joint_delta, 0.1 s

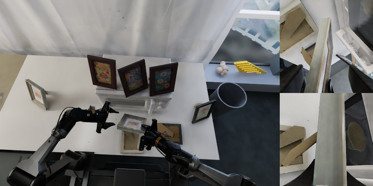R joints 60 57 -29 -39 19 -2, 177 -60 201, 55 56 -62, 79 -12 60, 21. L joints -13 68 -48 -41 56 -65, 214 103 225, 20 -65 -73, 85 -25 46, 60. Camera 4 -38 992, 43 1 -90, 7 -100 2

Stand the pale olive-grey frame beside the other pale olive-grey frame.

R502502498497503506479 L485490527484464511499
